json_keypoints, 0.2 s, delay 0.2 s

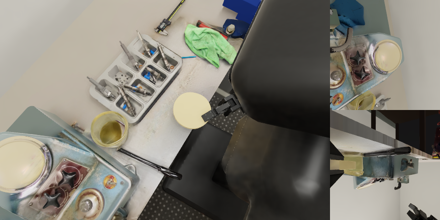R 113 -77 62, 57 82 0, 0 0 100, 14. L 256 432 316, 77 -31 -56, -38 -93 -1, 107. Camera 164 143 726, 13 -26 -96, -88 -47 0
{"right": {"points": [44.7, -175.5, 62.6, 112.6, -76.7, 45.1, 112.7, -76.5, 79.4]}, "left": {"points": [163.7, 468.5, 384.0, 231.7, 373.2, 315.5, 279.7, 490.3, 317.0]}}

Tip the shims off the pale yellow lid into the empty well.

{"right": {"points": [40.5, -174.1, 58.1, 108.6, -75.3, 47.8, 108.7, -75.3, 67.8]}}
